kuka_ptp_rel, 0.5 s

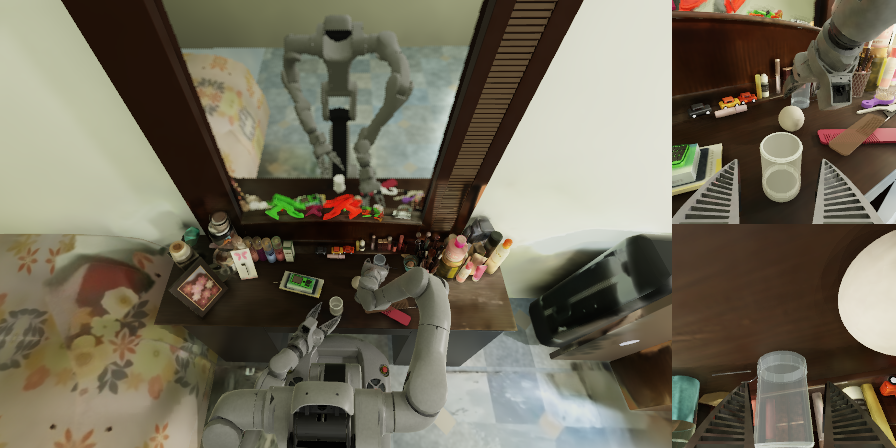R joints 25 -15 -151 -99 -24 -47 42, 648 -193 39, 70 -22 -68, 33 95 3, 79. L joints 112 14 13 -136 4 28 -14, 405 19 84, 76 -48 -44, -53 -85 0, 84. Camera -91 -46 1468, 56 3 -83, 2 -100 -2

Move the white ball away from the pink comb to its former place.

R: PTP_REL {A1 9.27, A2 -4.69, A3 11.97, A4 -6.04, A5 14.47, A6 16.02, A7 7.69}
R: GRIP(90.2)
L: GRIP(84.2)
